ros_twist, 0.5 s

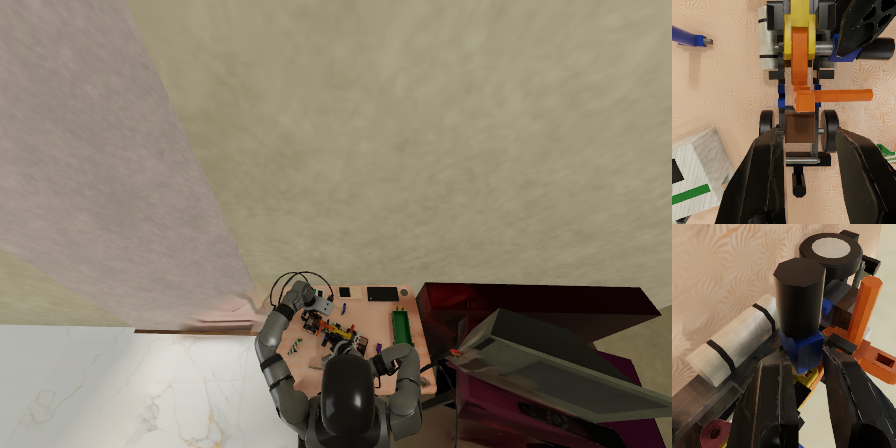R 271 59 62, 62 51 -60, 26 59 77, 15. L 324 102 143, -14 -32 -94, -92 39 0, 23. Camera -55 50 1145, 64 0 -77, 2 -100 2

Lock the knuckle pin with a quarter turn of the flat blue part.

right_twist: {linear: {x: 0.001, y: -0.001, z: 0.000}, angular: {x: 0.00, y: 0.01, z: -0.01}}
right_gripper: {position: 0.031}
left_twist: {linear: {x: 0.000, y: 0.000, z: 0.000}, angular: {x: 0.00, y: 0.00, z: 0.00}}
left_gripper: {position: 0.024}
